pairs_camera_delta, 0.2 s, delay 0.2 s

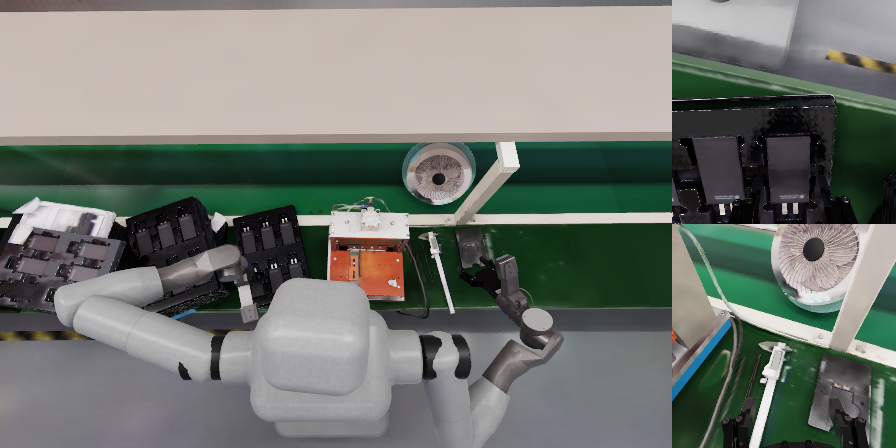R 412 124 1077, -31 -51 80, 93 -35 14, 70. L -269 195 1175, 0 37 93, -97 24 -9, 49. Camera 1206, -1 -36 -93

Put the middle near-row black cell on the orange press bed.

L: position x=+35 y=-12 z=-4 rotation rx=+0.4 ry=+0.2 rz=+0.2 grip=-2
